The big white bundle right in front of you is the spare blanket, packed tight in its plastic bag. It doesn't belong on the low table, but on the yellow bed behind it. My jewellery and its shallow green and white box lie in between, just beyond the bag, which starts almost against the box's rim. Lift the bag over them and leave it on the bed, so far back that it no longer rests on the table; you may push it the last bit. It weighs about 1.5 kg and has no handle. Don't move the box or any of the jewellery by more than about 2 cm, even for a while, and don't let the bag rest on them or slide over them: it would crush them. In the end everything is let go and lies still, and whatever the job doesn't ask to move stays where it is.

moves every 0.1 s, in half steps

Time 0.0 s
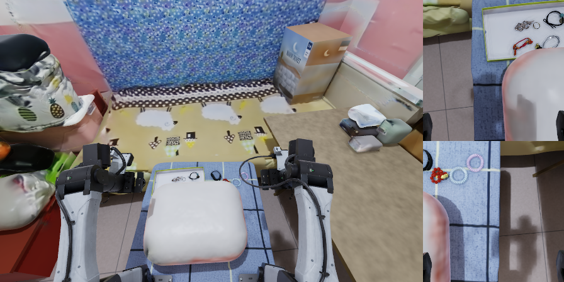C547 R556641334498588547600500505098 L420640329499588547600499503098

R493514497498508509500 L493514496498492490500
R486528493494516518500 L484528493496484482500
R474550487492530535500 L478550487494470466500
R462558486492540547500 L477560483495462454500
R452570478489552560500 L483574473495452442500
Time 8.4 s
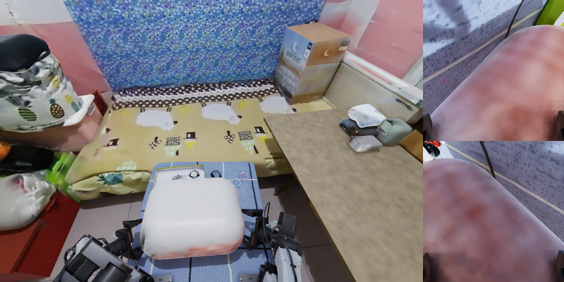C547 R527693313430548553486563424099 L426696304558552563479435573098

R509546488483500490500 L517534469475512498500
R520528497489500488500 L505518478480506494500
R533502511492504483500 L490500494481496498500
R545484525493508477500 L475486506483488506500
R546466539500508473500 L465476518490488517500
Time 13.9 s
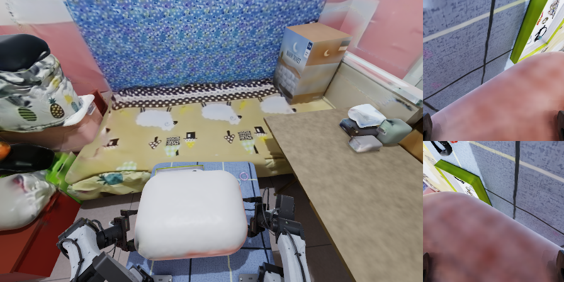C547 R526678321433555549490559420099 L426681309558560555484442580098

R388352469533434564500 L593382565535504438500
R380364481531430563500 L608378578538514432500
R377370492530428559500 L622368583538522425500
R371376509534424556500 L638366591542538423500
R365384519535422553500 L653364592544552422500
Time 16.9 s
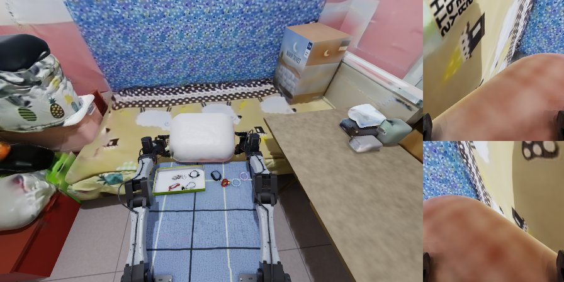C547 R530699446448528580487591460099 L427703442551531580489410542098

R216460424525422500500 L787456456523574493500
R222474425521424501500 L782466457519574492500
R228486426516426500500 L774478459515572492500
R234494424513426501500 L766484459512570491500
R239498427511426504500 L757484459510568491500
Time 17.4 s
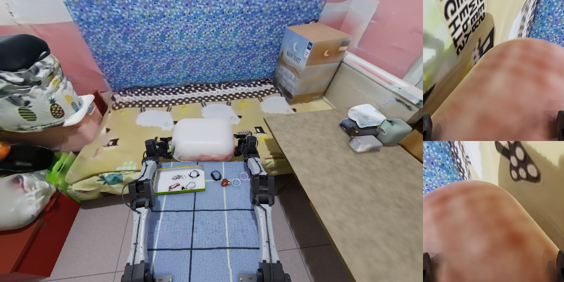C547 R531706448455531584493592462099 L428710445545532583494408539098

R239474427511426510500 L757470457507568486500
R240474423505426513500 L754476453502568481500
R240472423505426513500 L752476452501568479500
R242472422505424513500 L752476452499568480500
R242472422506424515500 L752476452499568480500
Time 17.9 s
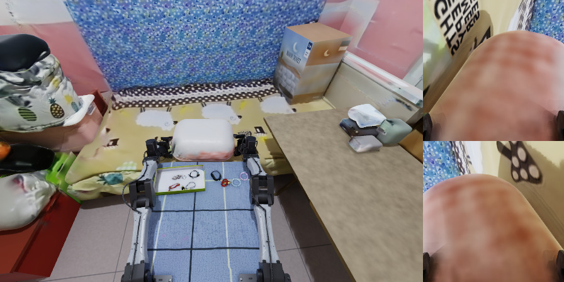C547 R530706449455531584495593463099 L428709445545532584496407537098

R242472422506424515500 L752476452501568479500
R242472422506424515500 L752476452501568479500
R242472422506424515500 L752478452499568480500
R332482451502452510500 L663486468499544488500
R423492477501478504500 L575492487501520494500
R470494486496484499500 L525490486495512497500
R516490498489492496500 L478482487490504500500
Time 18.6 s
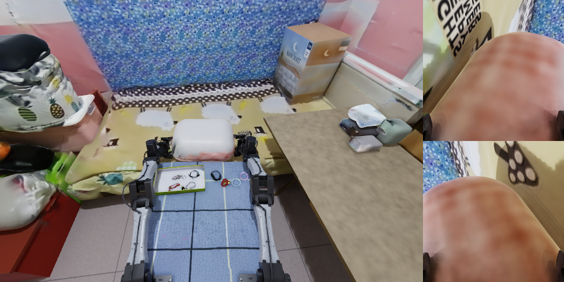C547 R531707449456532584495592462099 L428710445545531584496407537098

R515474484486486491500 L478458474482508500500
R510458473489480488500 L472424468484510502500
R505468450482476484500 L480418457485512506500
R498456439481472480500 L479414454487512507500
R484440448492474481500 L489432463494510508500
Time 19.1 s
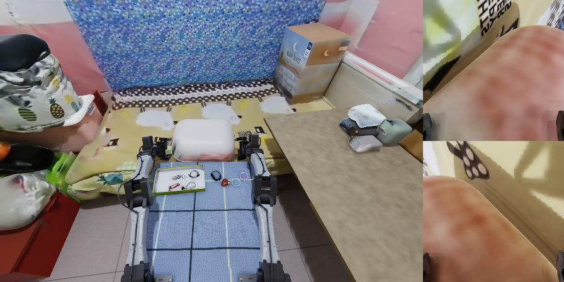C547 R533711439453557568506579438099 L427706436548550572497418558098

R474436461503476485500 L503464470495510505500
R433444468507474496500 L553492473494518499500
R392458468505470505500 L590508473494524491500
R329462455506454517500 L648500466496540482500
R268456437506436527500 L707488456500556473500
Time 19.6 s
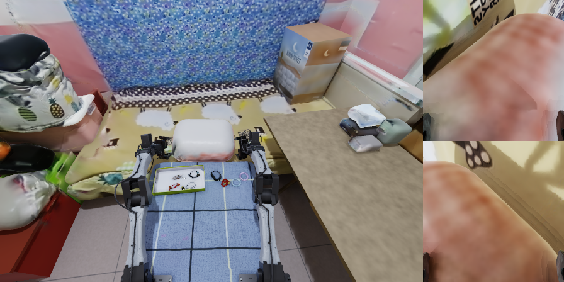C547 R532706437453558566511578439099 L428702434549550571500418558098

R245458438513430530500 L727490460503560470500
R225460439519424530500 L748494463509566469500
R225468447527424527500 L748502473514562472500
R224480451532424521500 L750514481516560474500
R243498453528426516500 L738524482513556474500
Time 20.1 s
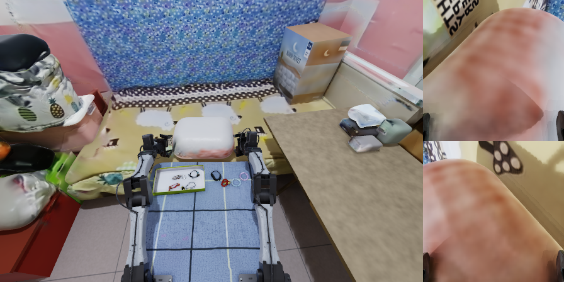C547 R531703444456547577507587451099 L429701440547540578504410544098

R257510452523430511500 L722530483507552476500
R258510439515426511500 L722532473498554476500
R254502432511424510500 L722534465492554475500
R253498428509424510500 L720532457488554476500
R255500427507424511500 L720532457488556476500
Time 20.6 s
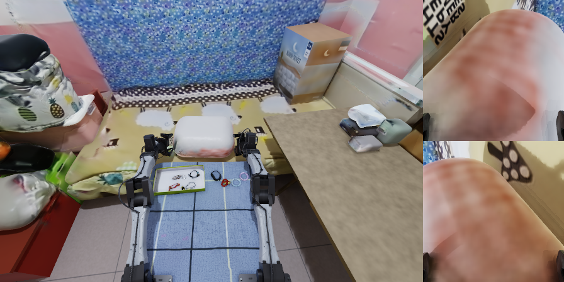C547 R531704446458543580507589456099 L429701443546536581505408538098

R257502425507424511500 L720532457488556476500
R257500425507424511500 L720530457488556476500
R257502425505424511500 L720532455488556476500
R257502425505424511500 L720532455488556476500
R257502425505424511500 L722532455488556476500
R341502451504450507500 L643520471492536483500
R427502478501476504500 L565510487496516493500
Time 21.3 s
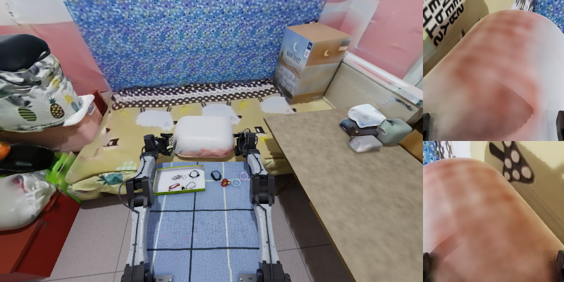C547 R531704446458543580507590456099 L429701443546535582505407537098

R476488483497488503500 L520492487495510495500
R526474490494496499500 L472474486494504499500
R528450481492496500500 L471450480492504500500
R527428475494494501500 L472422478498506500500
R519398465498494500500 L476400467500504502500
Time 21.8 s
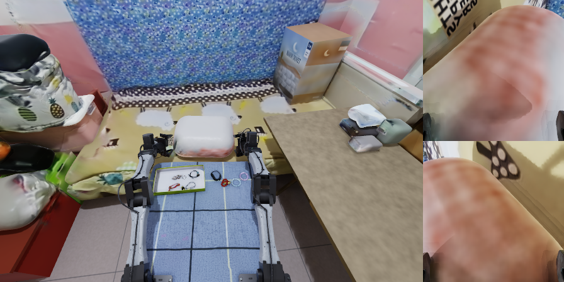C547 R532703443457550576507585448099 L429700440548542577503411546098

R517368457502494500500 L474370459503502503500
R513354442504496499500 L482356439503502503500
R510356430503496497500 L491368426500502502500
R505378415500498498500 L502400409496504501500
R501398405 L506428402492502500500
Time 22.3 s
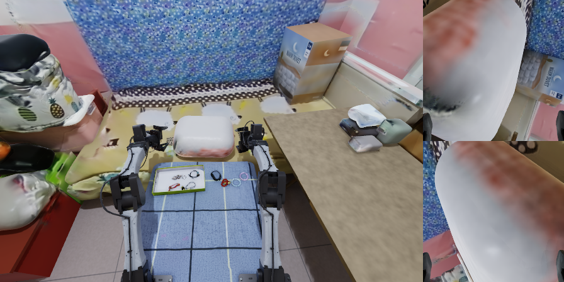C547 R532680430456552573508583445099 L429673428548542577504411546098

R495422400498498499500 L507454398490502500500
R493434401498498499500 L505462398492502502500
R495454433 L500478430
R500470465 L493490463
R502488483 L490508482
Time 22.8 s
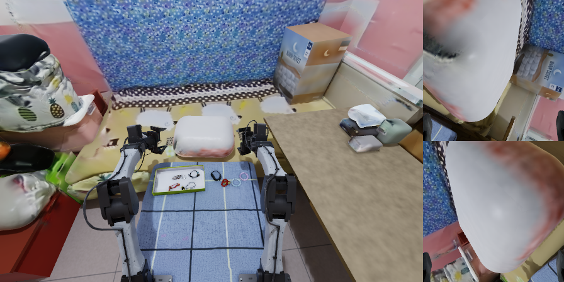C547 R531670418456553573508583444099 L431664415548544576504413548098

R503500487 L488520484
R503498487 L489518486
R504496489 L489516486
R504492491 L491508488
R503484495 L494500491
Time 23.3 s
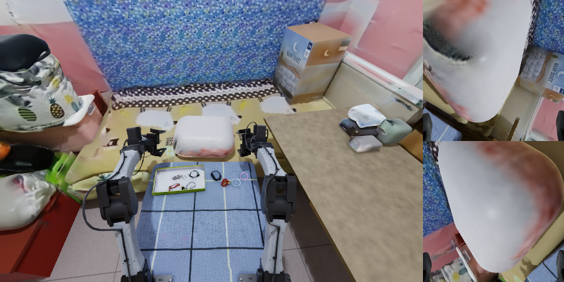C547 R531672416456554572508582443099 L430668413548546575505414551098

R501484498 L499492496
R500490498 L501488498
L501494498
R500504500
R500504502
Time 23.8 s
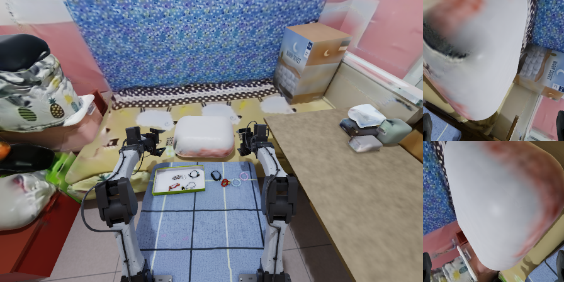C547 R531670416456553573509583444099 L430666413548546575505413549098

L500504502
hold
hold
hold
hold
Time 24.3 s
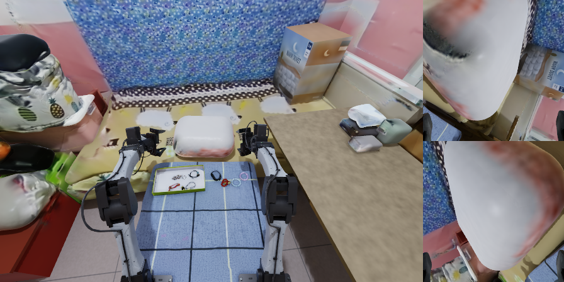C547 R531670416456553573509583444099 L430666413548546575505413550098

hold
hold
hold
hold
hold
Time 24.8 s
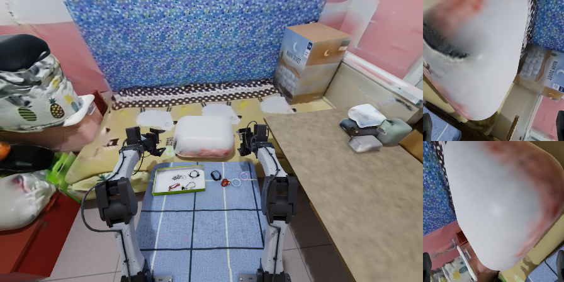C547 R531670416456553573509583444099 L430666413548546575505413550098

done
